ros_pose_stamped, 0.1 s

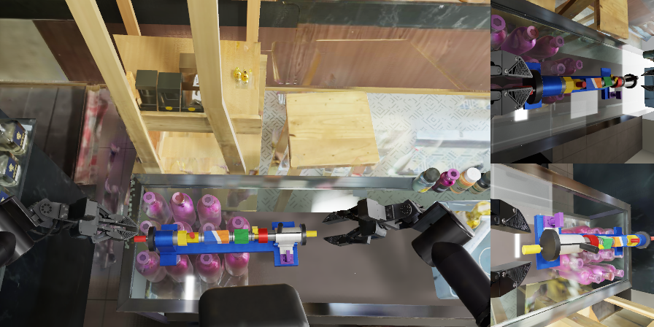R 365 -238 122, 0 71 -71, 100 0 0, 41. L 346 304 155, 2 -72 -70, -100 -1 -2, 14. Camera 52 12 1342, 39 -1 -92, 2 -100 2
right_pose: {position: {x: 0.3650, y: -0.2376, z: 0.1221}, orientation: {x: -0.654, y: -0.653, z: -0.269, w: 0.272}}
right_gripper: {position: 0.0410}
left_pose: {position: {x: 0.3464, y: 0.3035, z: 0.1549}, orientation: {x: 0.653, y: -0.650, z: 0.283, w: 0.266}}
left_gripper: {position: 0.0139}

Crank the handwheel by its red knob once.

right_pose: {position: {x: 0.3617, y: -0.1962, z: 0.1439}, orientation: {x: -0.651, y: -0.661, z: -0.260, w: 0.268}}
right_gripper: {position: 0.0584}
left_pose: {position: {x: 0.3483, y: 0.3191, z: 0.1511}, orientation: {x: 0.656, y: -0.650, z: 0.275, w: 0.268}}
left_gripper: {position: 0.0357}
